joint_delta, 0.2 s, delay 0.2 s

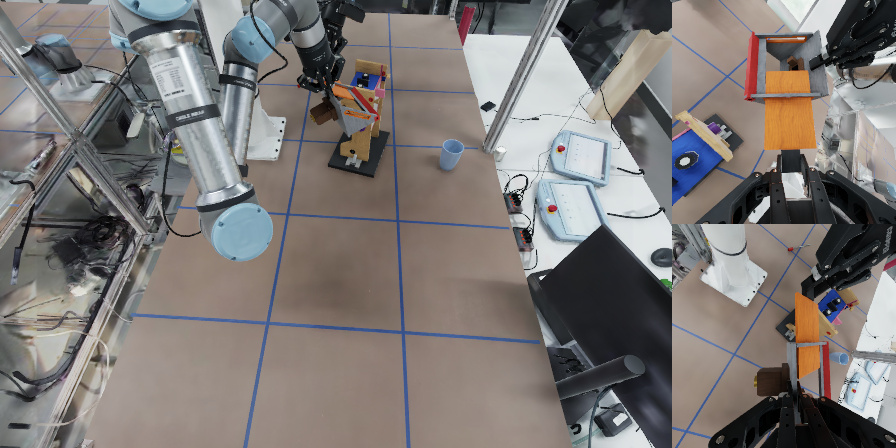R joints 57 -71 153 -122 124 -67, 349 -323 453, 23 20 -95, 84 46 30, 7. L joints -35 -155 -103 -82 -138 -25, 309 -141 430, -28 -48 -83, -76 -42 50, 30. Camera 414 -1141 1008, -3 58 -82, 100 6 0

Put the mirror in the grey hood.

R500500500500500500493 L498475542484498501470
